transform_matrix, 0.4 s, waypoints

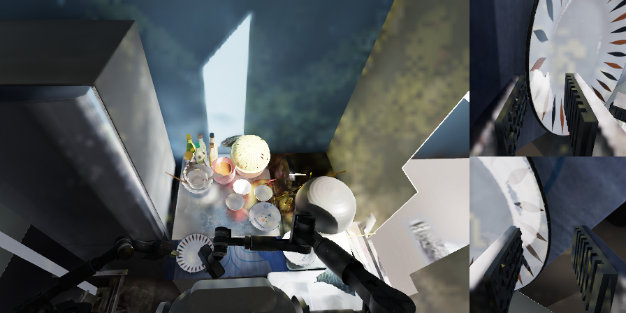R 313 113 55, 9 27 -96, -80 -56 -24, 30. L 379 272 52, 5 -66 -75, 7 -74 67, 24. Camera -48 8 1262, 66 -4 -75, -5 -100 1
right matrix: 0.599 -0.795 0.091 0.313 -0.783 -0.559 0.274 0.113 -0.167 -0.235 -0.957 0.055; gripper: 0.030
left matrix: 0.996 0.068 0.054 0.379 0.086 -0.743 -0.664 0.272 -0.005 0.666 -0.746 0.052; gripper: 0.024

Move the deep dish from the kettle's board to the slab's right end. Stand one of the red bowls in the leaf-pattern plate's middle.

right matrix: 0.809 -0.587 0.023 0.319 -0.585 -0.803 0.109 0.023 -0.046 -0.102 -0.994 0.095; gripper: 0.035
left matrix: 0.981 0.163 0.107 0.437 0.195 -0.784 -0.590 0.230 -0.013 0.599 -0.800 0.102; gripper: 0.034
